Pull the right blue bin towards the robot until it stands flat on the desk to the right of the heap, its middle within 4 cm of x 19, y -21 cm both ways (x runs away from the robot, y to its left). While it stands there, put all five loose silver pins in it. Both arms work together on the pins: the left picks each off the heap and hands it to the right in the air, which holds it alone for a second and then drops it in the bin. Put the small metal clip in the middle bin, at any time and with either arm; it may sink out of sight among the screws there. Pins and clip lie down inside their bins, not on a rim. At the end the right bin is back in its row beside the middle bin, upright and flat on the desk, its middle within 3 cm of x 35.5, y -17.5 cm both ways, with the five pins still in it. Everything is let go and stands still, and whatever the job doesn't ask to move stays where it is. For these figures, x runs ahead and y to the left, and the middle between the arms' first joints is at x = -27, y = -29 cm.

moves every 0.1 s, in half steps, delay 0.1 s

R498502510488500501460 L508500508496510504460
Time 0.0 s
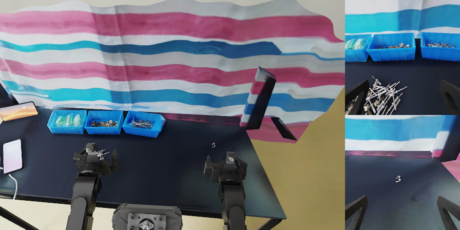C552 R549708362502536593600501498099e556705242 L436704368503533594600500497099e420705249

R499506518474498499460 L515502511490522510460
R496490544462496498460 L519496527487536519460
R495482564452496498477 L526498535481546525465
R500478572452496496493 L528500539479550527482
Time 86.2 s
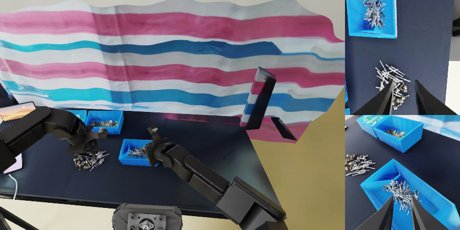C552 R474708371435556551570521568027e571681304 L433700359535594493496494400029e370633310

hold
hold
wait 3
R508490492
R519482483
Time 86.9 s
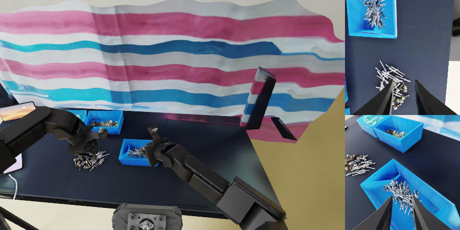C552 R475708371435557550571521568028e573680303 L433700359535594493496494400029e370633310

R548466468 L520502503
R572454458 L540506504
R594454455 L574510502
R598456453 L594514497
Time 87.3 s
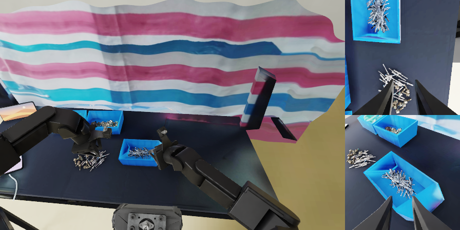C552 R490702363436557551571521567028e586678295 L442700362534594496499496400029e375636314

R602462451 L606516495
R602466451e588470426 L606520491
R602464451e584464422 L590524490
R602466453 L578526490
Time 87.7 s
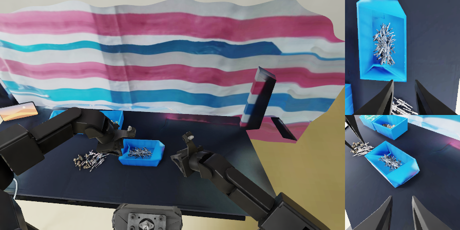C552 R508698355435557550571521567028e601672284 L460703363536593495497496400029e383640321

R600466457 L550528490
R596468459 L532528492e524528507
R576474464 L510526496e512522501
R563478471 L508518500
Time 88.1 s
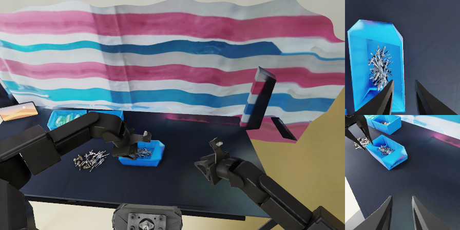C552 R528694348435557551571521567028e615661272 L468708360535593493495494400029e389644324

R537482480 L502504506
R523488485 L498500506
R506490490 L496498504
R500492492 L496498504
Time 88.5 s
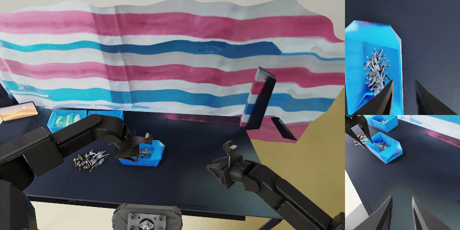C552 R534692345436557551571520567028e619656267 L469709360535593493495494400029e390646324

R498492496 L496498504
R498492496 L496498504
R498492496 L496500504
R498492496 L496500502
R500494496 L496502502
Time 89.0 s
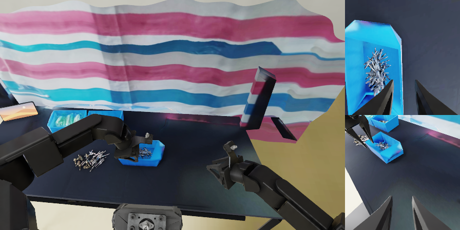C552 R533692345435557551571521567028e620655266 L469709360535594493495494400029e390646324

R500496498
hold
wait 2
L502510500502498502500
L504520502
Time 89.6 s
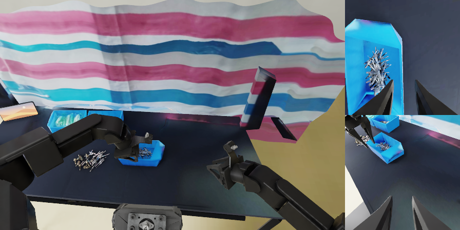C552 R533691345435557551571521568028e620655266 L468709361534594495497495400029e390646324

L508526498500498500500
L510534496
L510532494496498498500
L508526496
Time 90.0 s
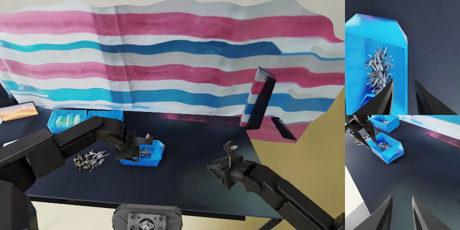C552 R533691345435557551571521568028e620655266 L469713362535594496499496400029e391648324

L506520498
L508514496
L508508494
L506506492
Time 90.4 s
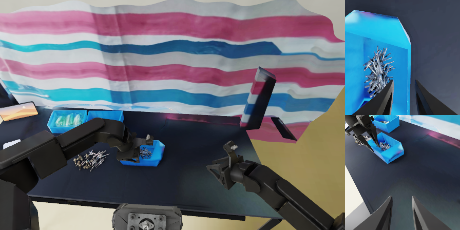C552 R533691345435557551571521568028e620655266 L469715363535594496500495400029e392649324

L506506494500500500471
L506506494500500500471
L506506490498502500485
L506504492
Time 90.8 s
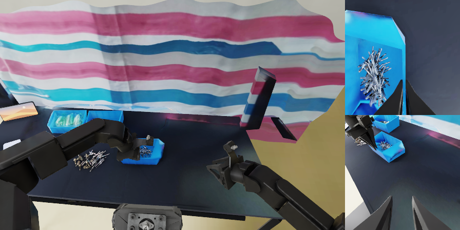C552 R533691345435557551571521568028e620655266 L469716363535594496500495400003e392649324

L506502494
L506502496
L504502496
L504502496
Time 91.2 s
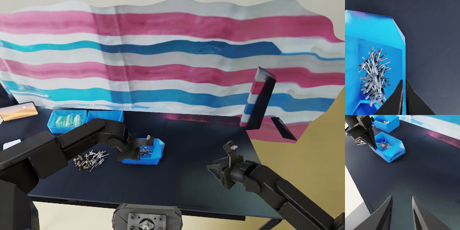C552 R533691345435557551571521568028e620655266 L470716362535594496500495400003e393649324

L502494504
L500486508
L499480526
L494476546
